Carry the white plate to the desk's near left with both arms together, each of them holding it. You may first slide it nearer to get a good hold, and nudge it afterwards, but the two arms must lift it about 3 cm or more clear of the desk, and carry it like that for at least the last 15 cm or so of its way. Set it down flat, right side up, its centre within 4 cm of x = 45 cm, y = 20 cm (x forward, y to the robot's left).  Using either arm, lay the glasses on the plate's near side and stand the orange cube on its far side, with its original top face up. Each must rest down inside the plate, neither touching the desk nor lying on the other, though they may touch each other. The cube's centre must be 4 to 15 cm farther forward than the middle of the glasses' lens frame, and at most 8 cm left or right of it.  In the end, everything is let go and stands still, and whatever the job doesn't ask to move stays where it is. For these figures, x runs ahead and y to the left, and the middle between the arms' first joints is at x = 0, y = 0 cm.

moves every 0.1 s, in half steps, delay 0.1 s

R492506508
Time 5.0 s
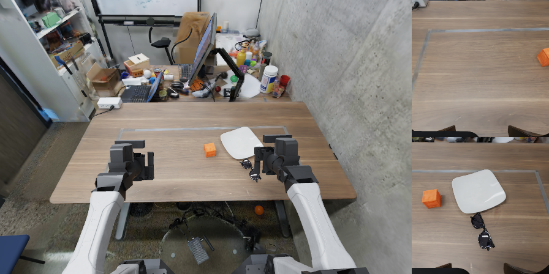C549 R562666356495567574600501505072 L440668349499568573600500501074

R481512517
R462528536500496500500
R441546553500494500500
R420570576498494500500
R407586587498494500500
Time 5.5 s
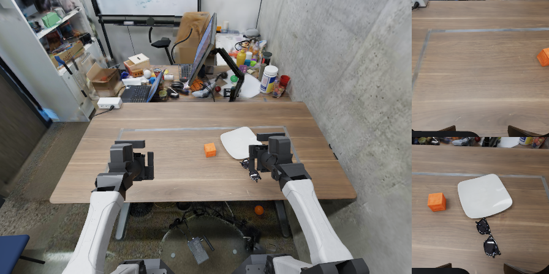C549 R554669363491565576599501511072 L440668349499568573600500501074

R401594597500496500500
R398592601502496500500
R398584605506496502500
R396572610508496502500
R394562612512496505500
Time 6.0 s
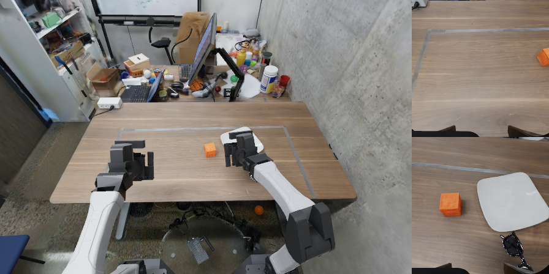C549 R533688380487567573598499518072 L440668349499568573600500501074

R394564608512496503500
R405562593508496502500
R418562578504496502500
R441552557
R458544540502500500500
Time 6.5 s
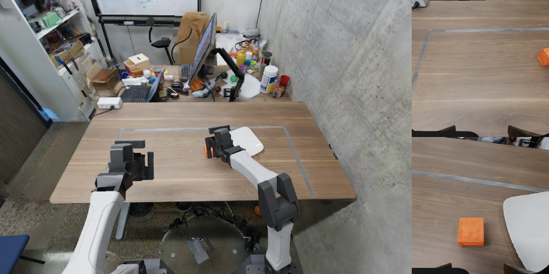C549 R515697398482563576597500524072 L440668349499568573600500501074

R477534521
R487530509
R492530502
R494530502
R494532500494502500500
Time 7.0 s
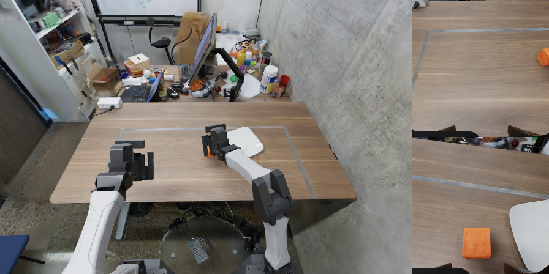C549 R513698401482561577597499523072 L440668349499568573600500501074

R494532500494500500500
R494532500494500500500
R494532500494500498500
R494534498494500498500
R494532498494500498500
R494534498494500498500
R494534498492500498500
R494534498492500498500
R494534498494500498500
R494538496492500498500
R496540494492500498500
R496540494492500498500
R496540494492500498500
R496540494492500498500
R496540494492500498500
R496538494492500498500
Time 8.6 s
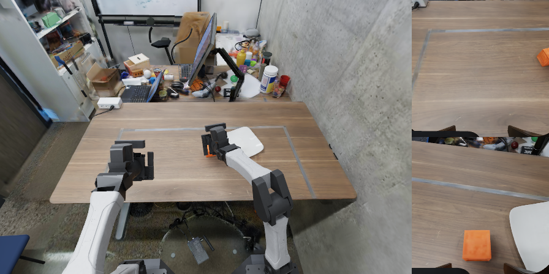C549 R512698402482561577597500523072 L440668349499568573600500501074

R496530494492500498500
R496518494
R498508496
R498504496
R500504496
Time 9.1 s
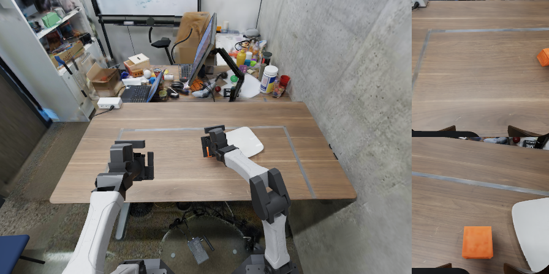C549 R512701401482563576597499523072 L440668349499568573600500501074

R498510500
R498514504
R495526514
R493532526
R488534535
R490532541
R490528543
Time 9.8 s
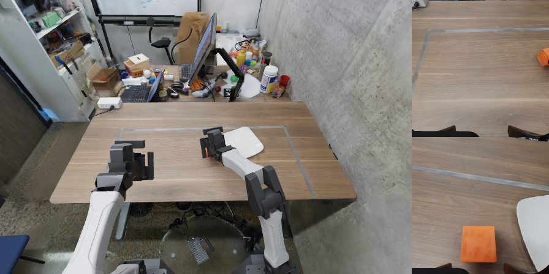C549 R510710406483565574597499524072 L440668349499568573600500501074

R492524544
R492520540
R494518538
R498512530
R501506524
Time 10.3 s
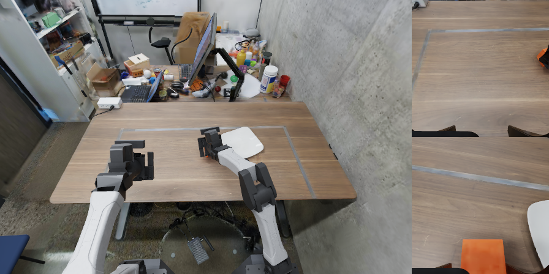C549 R508715411483564575597499523072 L440668349499568573600500501074

R505500516
R507496514
R507494512
R507496510
R507496510
R507498510
R507498510
R507498510
R507498510
R507498510
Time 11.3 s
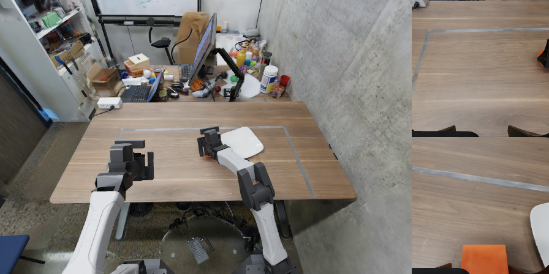C549 R507715412483564575597499523072 L440668349499568573600500501074

R508498508
R508498506
R504498502
hold
hold
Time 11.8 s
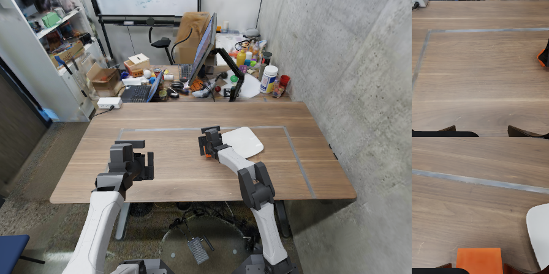C549 R509715413483563576597499522072 L440668349499568573600500501074

hold
R500500500500498500461
R500498500500500500461
R500500500500500500474
R500500500500500500485
R500500500500500500485
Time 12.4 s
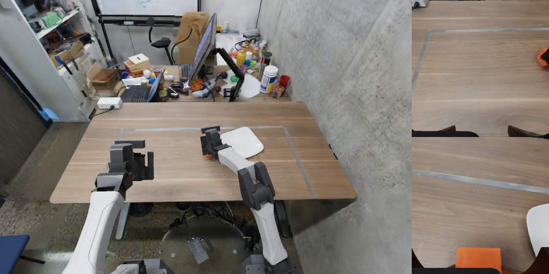C549 R508715413483563576597499523049 L440668349499568573600500501074

R500500500500500500485
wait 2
R500492500
R500486500
R501472486
R502460472500498500490
R501448440498494500490
R501436408498492500490
R499428374502488500490
R488428357506484502490
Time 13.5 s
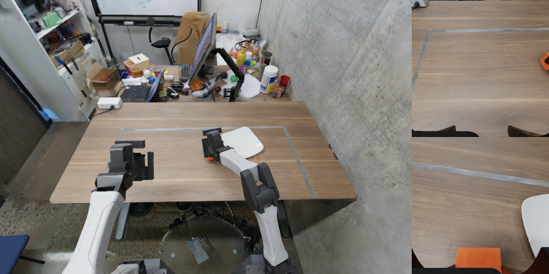C549 R512713403484567573597498523049 L440668349499568573600500501074

R478436347508480504490
R476446350510480505490
R482458361512482507490
R487466371512484507490
R490478397510488507490
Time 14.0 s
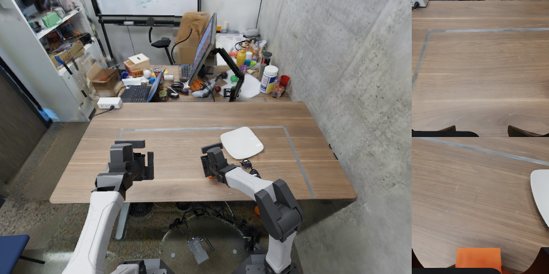C549 R510709373475567570594498535049 L440668349499568573600500501074

R490488419510490507490
R493498452510496507490
R496510466508498506490
R497510482508500506490
R497508490508502506490
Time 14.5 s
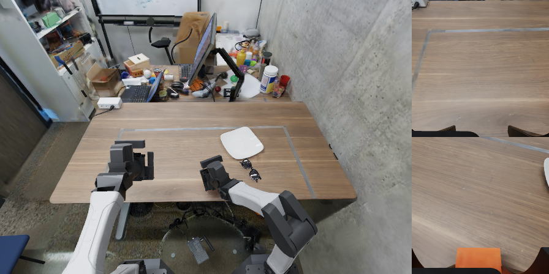C549 R509713362471566569592499540049 L440668349499568573600500501074

R494504492508502504490
R496508492506502504490
R499512488
R503518484
R503518484
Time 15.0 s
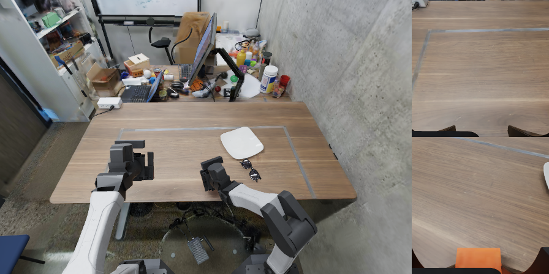C549 R508712364469562572592500540049 L440668349499568573600500501074

R503516482
R503514482
R505512482
R505512482
R505514480
R505514482
R505514482
R505514480
R505514480
R505514480
R505514480
R505512482
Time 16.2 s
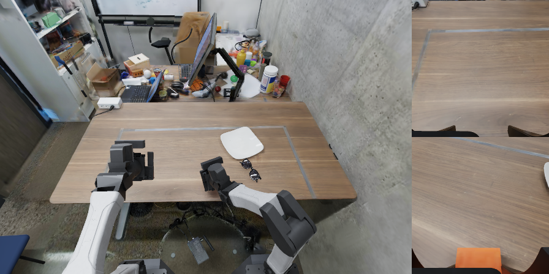C549 R508713363469562572592500540049 L440668349499568573600500501074

R505510484
R502500492
R502496496
R502496496
R502496496
R502496496
R502496498
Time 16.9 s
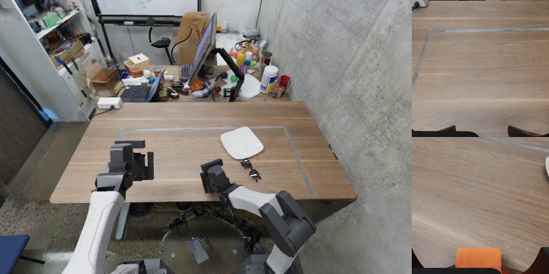C549 R509715361470563571592499540049 L440668349499568573600500501074

R502494500
R500494500
R500494500
R500494500
R500494500
R500496500500500500525
R500500500500500500525
R500500500500500500521
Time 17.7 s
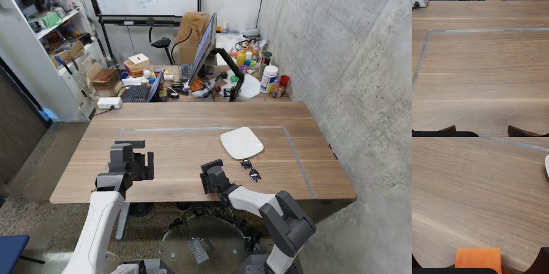C549 R509715361470563571592499539074 L440668349499568573600500501074

hold
R500494498
R500488496
R502472492
R505456488
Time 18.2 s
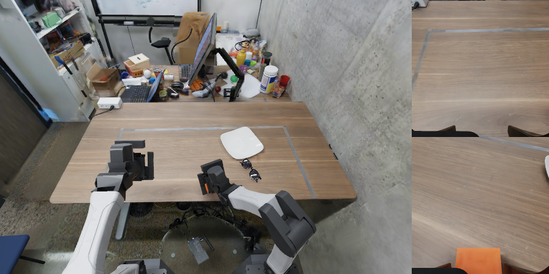C549 R509715361470563571592499539074 L440668349499568573600500501074

R509432480
R513416475
R516406471
R518398471
R535408482492504506462
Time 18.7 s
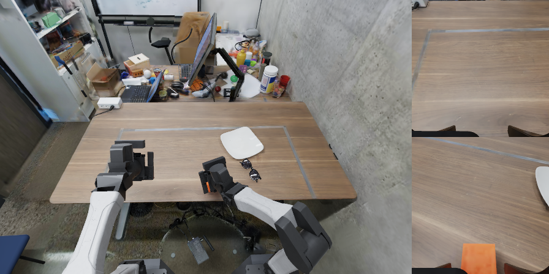C549 R510700358469561573592500539074 L440668349499568573600500501074

R553422491489506511462
R579456514481510521476
R600480536476512531500
R611498556473512545509
R609506566475510555500
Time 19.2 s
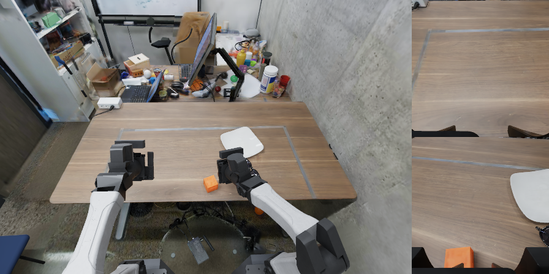C549 R528691364471561574595514526036 L440668349499568573600500501074

R600512576477506561500
R591514585478504565500
R587504591484504569500
R589492595488504569500
R593486597492506570500
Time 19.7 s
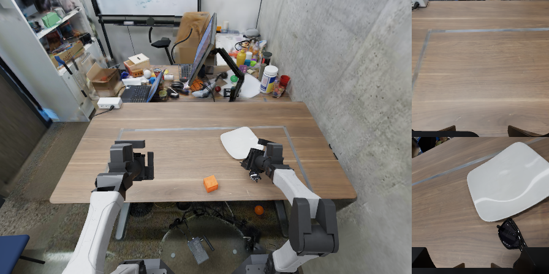C549 R555699380461561569586550505036 L440668349499568573600500501074

R599488598490508568500
R601494594488510567500
R603500590486510567500
R592518573484510563500
R581534559481508561500
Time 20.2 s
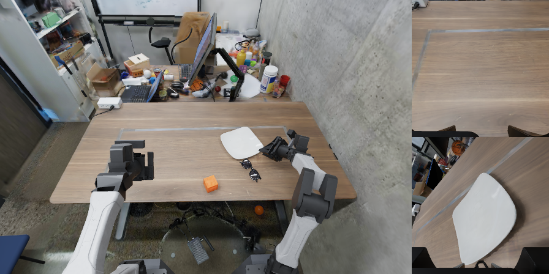C549 R580701402451547573563578492036 L440668349499568573600500501074

R554548539481504551500
R536552532484502543500
R513546517488500531500
R503536512493498522500
R502520508499498514500
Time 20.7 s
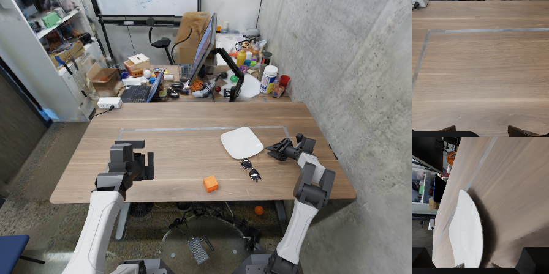C549 R587712409445543571543588481036 L440668349499568573600500501074

R503508512504496508500
R505500512506496504500
R505500510506496504500
R506502506504496504500
R506504504504496504500
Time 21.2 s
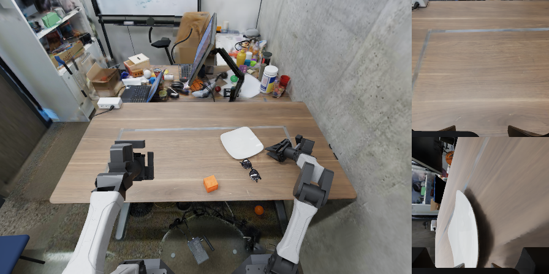C549 R587713410445542572542589481036 L440668349499568573600500501074

R504504504502496504500
R506504504502496504500
R506504502502496504500
R506504502502496506500
R504506502502496506500
R504506502502496506500
R504506502502496504500
R504506502502496504500
R504506502502496504500
R506506502
R506508502
R506508502502496504500
R506506502502496504500
R506506502502496504500
R506506502502496504500
R504506502502496504500
R506506502502496504500
R502506500
R502504500
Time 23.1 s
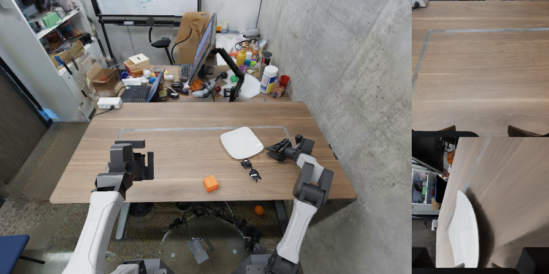C549 R587713410444541572542589482036 L440668349499568573600500501074

R504502502
R504504502
R502508504
R500512506
R493516514502496504500
R489518521504496504500
R482514531504496504500
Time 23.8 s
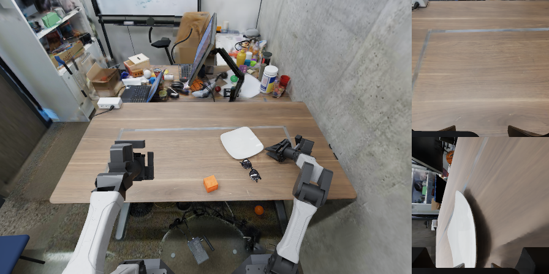C549 R587715411444541572541589482036 L440668349499568573600500501074

R472508535504494504500
R468500536504496502500
R470496536
R476498533
R486502533
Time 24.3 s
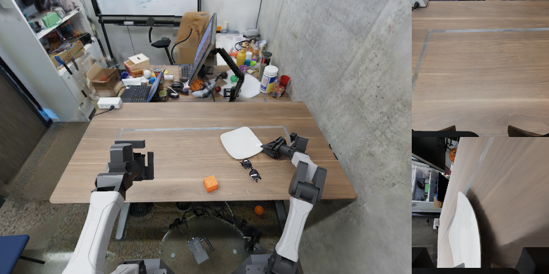C549 R581714417441538571541590485036 L440668349499568573600500501074

R493508526
R495510520
R499512512
R501512510
R501512510
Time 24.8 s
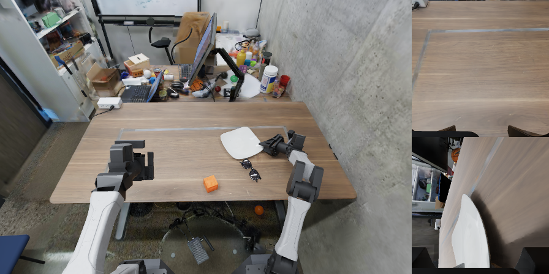C549 R580714419441538571540590485036 L440668349499568573600500501074

R502512508
R502512508
R502512508
R502512508
R502512508
R502512508
R502512508
R500512506
R500508502
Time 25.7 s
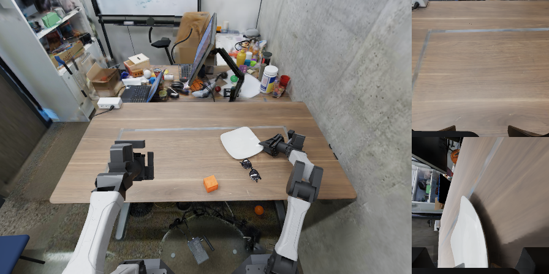C549 R580715420442538571540590485036 L440668349499568573600500501074

hold
hold
hold
R502506500500500500464 L502504506500500496461
R504514498500500500464 L503510512498500492461
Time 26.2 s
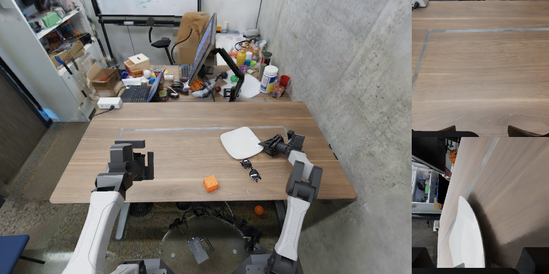C549 R580716420442539571540590484013 L440668349499568573600500501050

R504514498500500500478 L509522527497502484475
R504508498 L514534541493504474500
R504508498 L517550559492504462509
R504508498 L524556569491504453500
R496498502502498502496 L530552578495504448500
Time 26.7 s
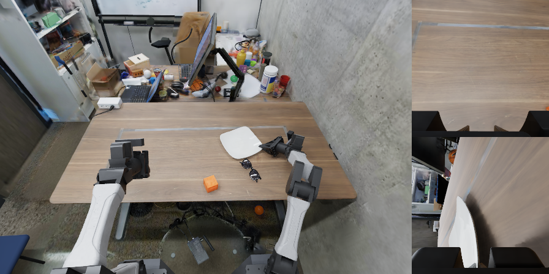C549 R580716420442539571540590484004 L441675355509572569599487501035

R490492505504498506496 L536546582495506446500
R471484508503496510496 L535542584497506444500
R453478509505494510496 L535540584497504442500
R427480508506488508496 L534542582497504442500
R408486505506482506497 L532542582497504442500
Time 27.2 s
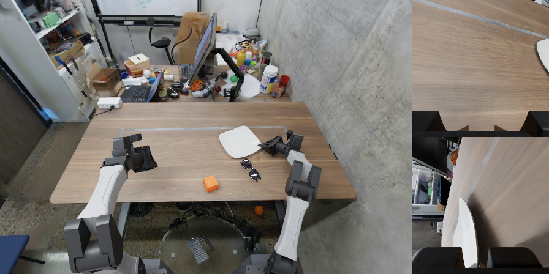C549 R577714422440536572537592485002 L445688369532570563590457502035

R392492496502476504497 L532542582497504442500
R389494488502472504498 L530542582497504442500
R389496482502468504498 L530542580495504442500
R391494476502466504498 L530542580495504442500
R393494472500464504498 L528542578493504442500
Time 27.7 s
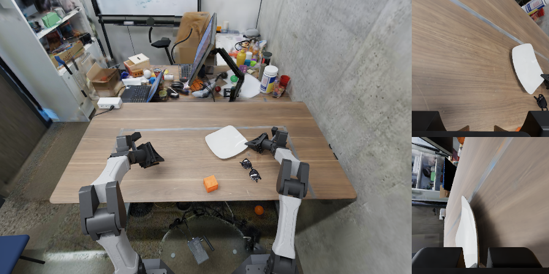C549 R554714423430535562539592492002 L451700385556558559570428504035

R390494466500462504498 L526542574493504444500
R386494464498460504498 L522538565495504450500
R384496460498458506498 L519536557495504454500
R386496460498460506498 L518532543496502464500
R392496458496460506498 L514530535498502472500
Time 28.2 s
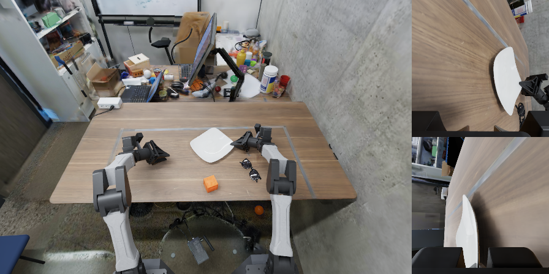C549 R532714420419535547540592500002 L455709397570544556550413507035

R410504461496466502498 L513526521497502482500
R426510464496470498498 L511524517499502488500
R448518467496476494498 L512522509499502490500
R464524470496480492498 L508522506498500492500
R481522473496486494497 L506522504496500494500
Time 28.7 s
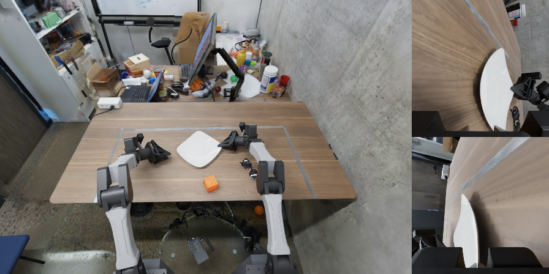C549 R519714418415537537542591506003 L455711399571541557546411506035

R491522475496490496497 L506524500494502494500
R497522478494492498497 L506526496492502494500
R497522478494492498497 L506526496492502494500
R497522478494492498497 L506522496494502494500
R497522478494492498497 L506522496494502494500
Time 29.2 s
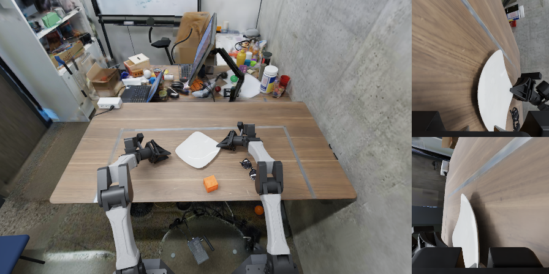C549 R519714418415537536542590507003 L455711400571540557546411505035

R497522480494492498497 L506522496494502494500
R497522480494494500497 L506522496494502494500
R497522480494494500497 L506524496492502494500
R497522478494494500497 L506522496494502496500
R497522478494494500497 L504516498494500496500
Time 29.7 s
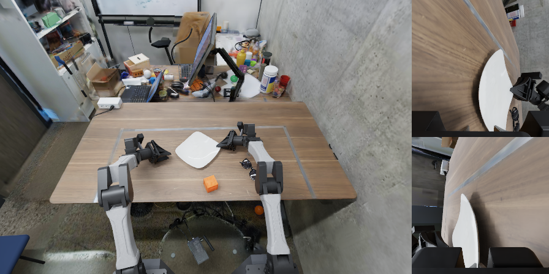C549 R519714418414538536543590507003 L455712399572540557545411506035

R497522478494494500497 L504512498
R497522480494494500497 L504512498
R497522478494494500497 L504512498
R497522480494494500497 L504512498
R497522480494494500497 L504514498
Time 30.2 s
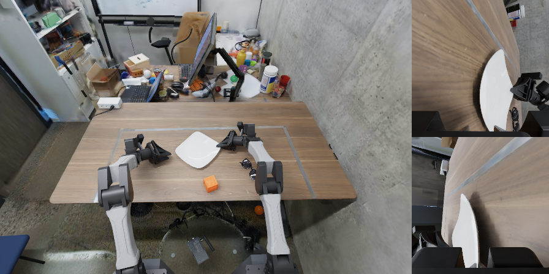C549 R519714418414538536543590507003 L455712400572540557544411507035

R497520480496494500497 L504514498
R497520480496494500497 L504512496
R497520480496494500497 L504506498
R497516482496494500497 L504506498
R497516484496494500497 L504506498
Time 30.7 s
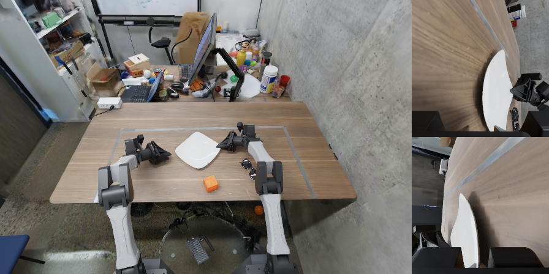C549 R519715417414538535543590507004 L455713399572540557544410508035

R497512486496494500496 L504506498
R497512486496496500496 L504506498
R497512486496496500496 L504506498
R497512486496496500496 L504506498
R497512486496496500496 L504508502500502498500
R497512486496496500496 L506508506
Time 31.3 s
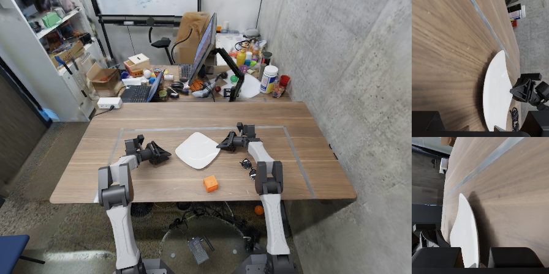C549 R519715417414538535543590507004 L455713399572540557543410508035

R497512486496496500496 L509510517502506496500
R497512486496496500496 L513508527504508494500
R497510488 L518506531506508494500
R498506492 L522508529504508494500
R498504494 L527504526504506494500
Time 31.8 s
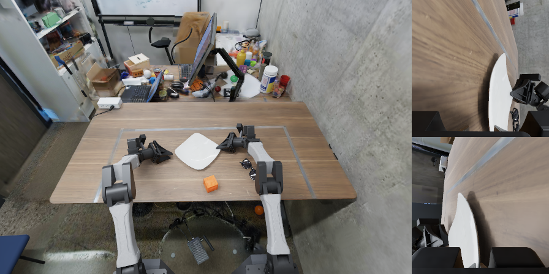C549 R519716416414538533542590508004 L457716405576536555540409504035

R498504494 L533504526
R498504496 L537504522
R498502496 L539504524
L535504524
L529504526
